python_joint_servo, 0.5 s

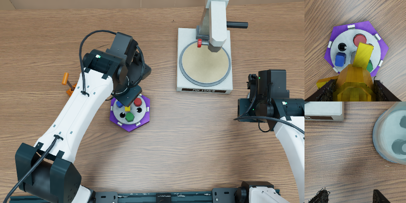R joints -1 72 52 -52 2 1, 264 -265 125, 31 -4 -95, -6 -100 2, 42. L joints -22 98 87 -70 3 20, 313 110 165, 12 -12 -99, -68 -73 0, 36. Camera 26 45 903, 33 -1 -94, -3 -100 1
right.servo_j([-0.017, 1.263, 0.909, -0.907, 0.027, 0.015])
right.gripper.move(0.042)
left.servo_j([-0.389, 1.703, 1.512, -1.226, 0.059, 0.353])
left.gripper.move(0.036)

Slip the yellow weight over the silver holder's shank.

left.servo_j([-0.389, 1.698, 1.458, -1.179, 0.052, 0.351])
left.gripper.move(0.000)
